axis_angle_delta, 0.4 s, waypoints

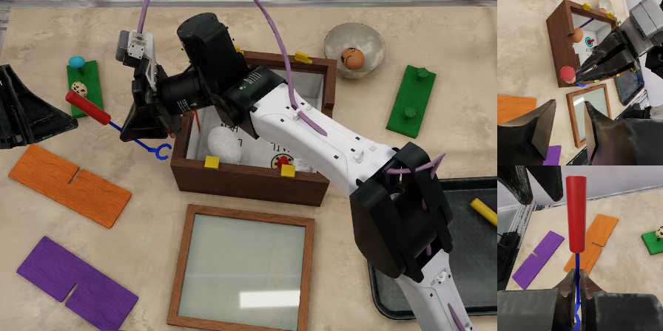R 352 189 180, -16 95 -27, 96 8 -28, 4. L 333 265 256, 60 -64 -49, -29 -74 61, 36. Camera 0 2 855, 40 0 -92, -1 -100 0

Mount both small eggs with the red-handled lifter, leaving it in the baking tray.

right position: 0.1 0.5 0.9; rotation: 0.49 -0.87 0.01 2.0; gripper: 0.0
left position: 0.1 0.0 0.0; rotation: 0.76 0.07 0.65 0.5
